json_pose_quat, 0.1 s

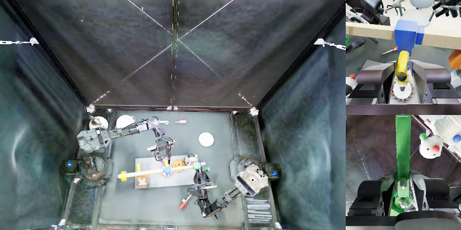R -19 -156 161, 99 12 0, -10 79 -61, 18. L 1 31 206, -82 -28 -50, -33 94 1, 17. Camera -232 12 1256, 45 -1 -90, 1 -100 2
{"right": {"position": [-0.019, -0.156, 0.161], "rotation": [0.681, -0.268, 0.656, -0.187], "gripper": 0.018}, "left": {"position": [0.001, 0.031, 0.206], "rotation": [0.495, 0.148, -0.852, 0.080], "gripper": 0.017}}

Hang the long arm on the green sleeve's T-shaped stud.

{"right": {"position": [-0.025, -0.148, 0.156], "rotation": [0.691, -0.207, 0.681, -0.128], "gripper": 0.011}, "left": {"position": [-0.003, 0.030, 0.207], "rotation": [0.494, 0.145, -0.854, 0.078], "gripper": 0.010}}
